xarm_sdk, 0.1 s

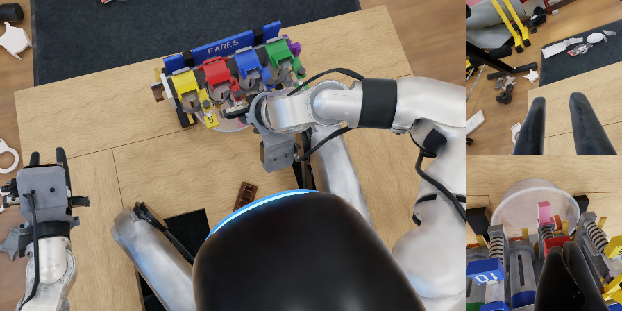R 307 -66 348, 40 20 -90, 3 97 23, 0. L 329 244 425, 96 -10 -26, -20 -90 -40, 21. Camera 118 34 942, 21 -9 -97, -38 -92 0
right.set_servo_cartesian([307.0, -65.9, 347.8, 165.9, 22.4, 172.9])
right.set_gripper_position(0)
left.set_servo_cartesian([329.1, 244.3, 425.4, -123.6, -61.7, -65.6])
left.set_gripper_position(205)

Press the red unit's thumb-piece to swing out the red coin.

right.set_servo_cartesian([303.2, -68.5, 338.8, 167.1, 21.6, 173.4])
left.set_servo_cartesian([329.0, 244.3, 425.5, -123.7, -61.8, -65.5])
left.set_gripper_position(210)
